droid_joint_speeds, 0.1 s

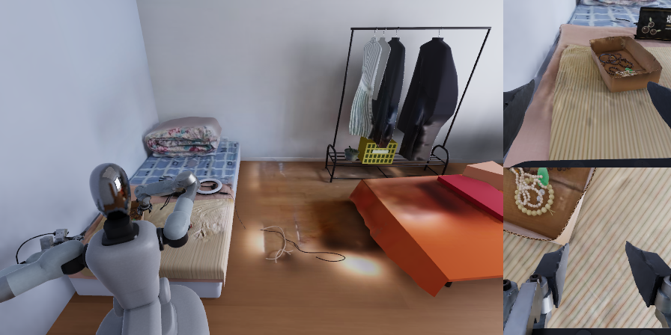R joints 42 71 -85 80 144 -30 43, 639 -1 117, 43 13 -89, 30 -96 0, 48. L joints -25 28 83 -134 -72 -8 -5, 424 342 248, 93 -23 -28, -24 -97 -2, 92. Camera -924 -256 1275, 82 -29 -49, -33 -94 0

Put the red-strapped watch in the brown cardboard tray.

[0.04, -0.36, -0.08, 0.38, -0.05, 0.15, 0.05, 0.40, 0.00, 0.00, 0.00, 0.00, 0.00, 0.00, 0.00, 0.00]
